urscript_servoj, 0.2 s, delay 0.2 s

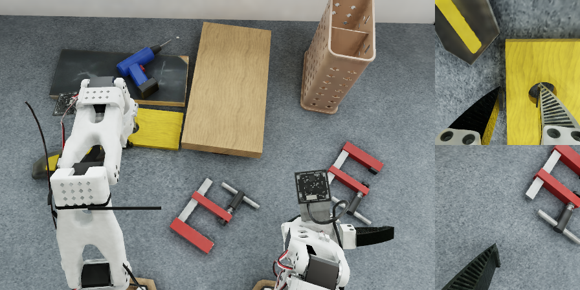R joints 10 -105 89 70 -64, 128 -163 58, 55 -19 -81, 7 -96 27, 110. L joints -10 44 -29 76 -6, 266 139 16, 0 -2 -100, 100 -6 0, 27. Camera 3 5 560, 42 -3 -91, 3 -100 5
servoj([0.1776, -1.8244, 1.5540, 1.2219, -1.1110]) # right
rq_move(0) # right
servoj([-0.1776, 0.7612, -0.5076, 1.3255, -0.1109]) # left
rq_move(192) # left

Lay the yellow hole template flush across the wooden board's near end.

servoj([-0.1698, 0.7792, -0.5041, 1.3010, -0.1119]) # left
rq_move(255) # left
